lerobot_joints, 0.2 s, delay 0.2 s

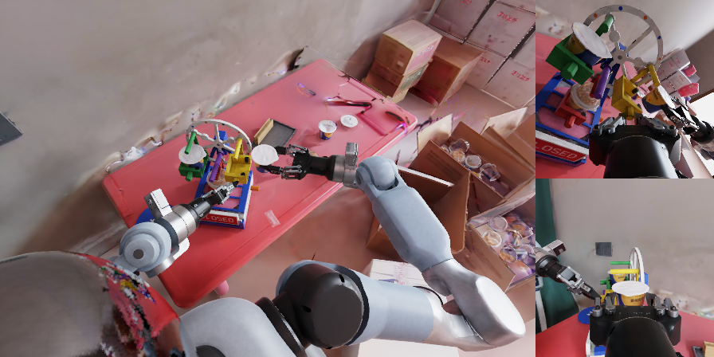R joints -112 45 83 109 60 -2 -55, 370 -384 255, 77 63 -10, 63 -78 -1, 59. L joints 4 -72 43 -115 -116 11 -44, 374 -277 215, 31 -86 -40, -49 -51 71, 16. Camera -22 -100 883, 44 -33 -83, -59 -81 0
{"right_j1.pos": -111.5, "right_j2.pos": 44.7, "right_j3.pos": 83.4, "right_j4.pos": 109.1, "right_j5.pos": 59.8, "right_j6.pos": -2.5, "right_j7.pos": -55.3, "right_grip.pos": 57, "left_j1.pos": 3.6, "left_j2.pos": -71.8, "left_j3.pos": 42.6, "left_j4.pos": -115.4, "left_j5.pos": -115.5, "left_j6.pos": 10.9, "left_j7.pos": -44.0, "left_grip.pos": 15}

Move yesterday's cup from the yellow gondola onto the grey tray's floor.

{"right_j1.pos": -97.0, "right_j2.pos": 45.5, "right_j3.pos": 69.8, "right_j4.pos": 98.7, "right_j5.pos": 55.1, "right_j6.pos": -0.3, "right_j7.pos": -37.8, "right_grip.pos": 19, "left_j1.pos": 3.6, "left_j2.pos": -71.8, "left_j3.pos": 42.6, "left_j4.pos": -115.4, "left_j5.pos": -115.5, "left_j6.pos": 10.9, "left_j7.pos": -44.0, "left_grip.pos": 0}
